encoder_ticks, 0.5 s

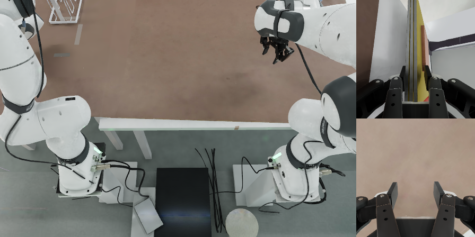R joints -22 -32 35 -155 22 127 51, 356 -321 99, 0 0 -100, -80 -60 0, 55. L joints 16 26 11 -122 68 107 140, 310 877 36, -59 74 -34, 2 43 90, 32. Camera -319 8 926, 43 3 -90, 3 -100 -2
1794,1679,2451,281,2295,3491,2632,55,2225,2340,2178,658,2819,3270,3641,32

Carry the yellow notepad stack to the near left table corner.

1794,1679,2451,281,2295,3491,2632,55,2264,2296,2162,643,2746,3321,3762,45
